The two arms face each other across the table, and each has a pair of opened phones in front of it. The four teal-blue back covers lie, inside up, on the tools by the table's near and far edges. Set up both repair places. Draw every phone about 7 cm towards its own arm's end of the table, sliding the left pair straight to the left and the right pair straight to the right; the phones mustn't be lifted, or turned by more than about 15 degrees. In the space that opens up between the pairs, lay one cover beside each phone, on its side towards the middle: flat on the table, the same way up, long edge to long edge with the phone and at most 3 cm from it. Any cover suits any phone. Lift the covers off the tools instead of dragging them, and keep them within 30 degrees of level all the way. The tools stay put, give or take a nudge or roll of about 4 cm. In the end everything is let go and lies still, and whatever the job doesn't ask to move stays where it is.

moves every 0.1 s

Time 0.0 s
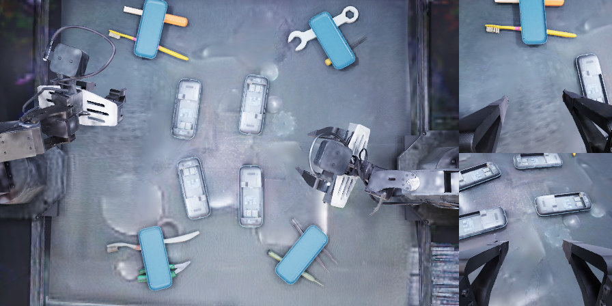C586 R533684262433570527467504406063 L437683296523584550596489474063

R498501499500500499500 L503501500500502502500
R496502497500499497500 L506503499499504503500
R485507491498497491500 L518508498498514510500
R475508487497496487500 L530509498496522514500
R466511482495496484500 L541513497494529518500
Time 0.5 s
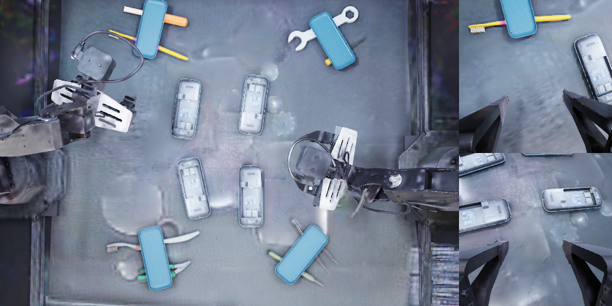C586 R528689259443579523472508404063 L442688295517589542589505454063

R462513478494496482500 L547515497493532519500
R460514476493496481500 L550516496491534518500
R459514474492495480500 L551516496490534516500
R460514472491494480500 L551516497490535514500
R459512472491494481500 L551515496489536513500
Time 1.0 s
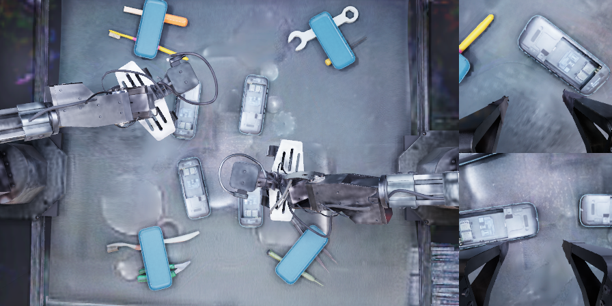C586 R512698252471595512484508402063 L462699293505598521544517412063

R459511473490494482500 L551514496488536511500
R459511473490493481500 L551514496487537509500
R462509475491493483500 L547512497487534506500
R465506478492493485500 L545509497488531504500
R474500484494495491500 L533502499492520501500
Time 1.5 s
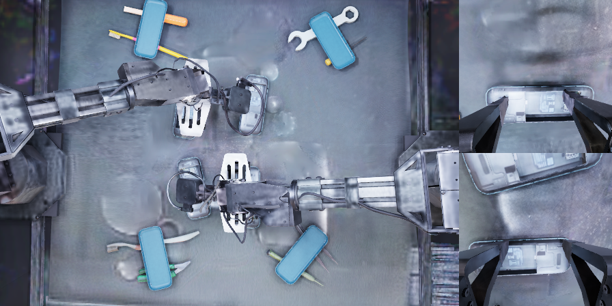C586 R497705243497600500494500400063 L479707291495600503491502400063

R484499489496497495500 L522500499495510500500
R500500500500500500500 L500500500500500500500
R500500500500500500500 L500500500500500500500
R498496499 L499499499
R497494498 L499498499
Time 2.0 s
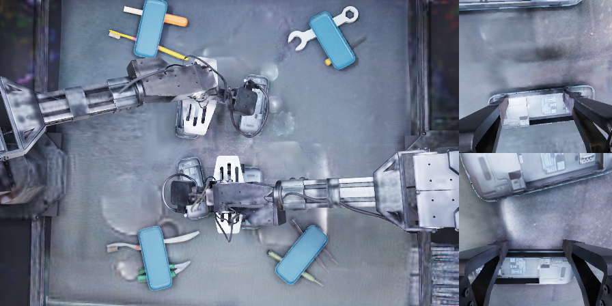C586 R496709242504600498495498400063 L481707291493600501484500401063

R498495498 L500496499
R497495498 L499497499
R497495498 L500497499
R497495498 L501497499
R497495498 L501497498
R496490497 L501492499
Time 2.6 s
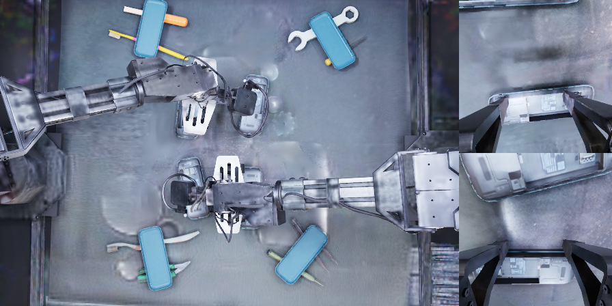C586 R496709242505600498495498400063 L481707291493600501484499401063

R495485495499498502500 L501487499
R492481493499497504500 L502482499
R488479491498497505500 L506478500
R487478489498497506500 L514477500500500495500
R487478488499496506500 L520477500500500493500
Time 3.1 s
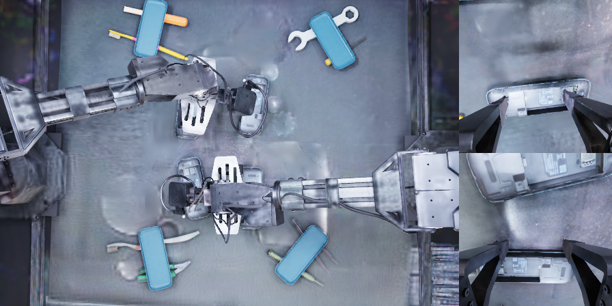C586 R495708241505600497496497400063 L480706291489599500484498401063

R489480489499496506500 L522483499500500492500
R489480489499496506500 L523490498499499493500
R490480492499498506500 L519497498499500494500
R491481493499498505500 L516500498500500495500
R491481493499498505500 L513496498500500495500
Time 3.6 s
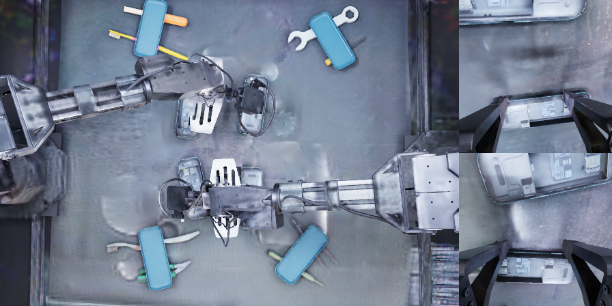C586 R494707240504600497498497400063 L484707291493600498485497401063

R492482493499498505500 L512491498500500495500
R492482493499498505500 L510488499500500496500
R493483494499499505500 L510488499501500496500
R495489496499499503500 L510487499501500496500
R497493498 L509488499501500496500
